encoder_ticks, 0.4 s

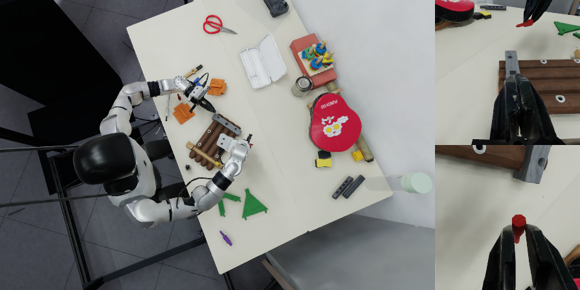R joints -74 -20 35 41 -40 -18 73, 406 -27 93, 30 28 -91, 62 67 41, 11. L joints -29 57 -31 24 -54 -13 -53, 345 147 91, 50 -85 -17, -86 -51 0, 0. Camera 240 -160 1040, 7 17 -98, 93 -37 0
1206,1820,2444,2510,1593,1844,2881,11,1722,2693,1697,2323,1438,1906,1445,0

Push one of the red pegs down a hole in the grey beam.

1181,1896,2384,2543,1616,2058,2907,0,1721,2692,1697,2323,1438,1905,1445,0
